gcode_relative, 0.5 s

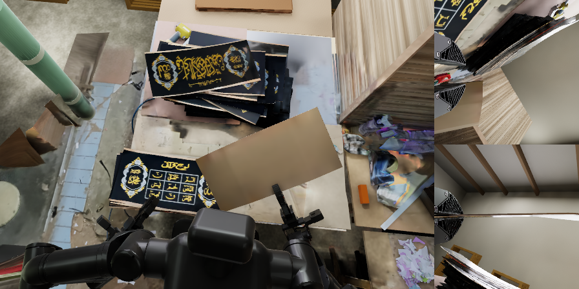R 290 -219 233, 76 51 39, 51 -12 -85, 2. L 192 274 213, 86 -50 1, -26 -44 86, 25. Camera 62 21 1384, 32 2 -95, 10 -100 2

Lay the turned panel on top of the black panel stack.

T1 G91 G1 X22.9 Y59.6 Z67.9 A-17.1 B-16.0 C18.0 S0.0
T2 G91 G1 X43.2 Y-7.6 Z77.3 A18.0 B-10.8 C-22.2 S27.5
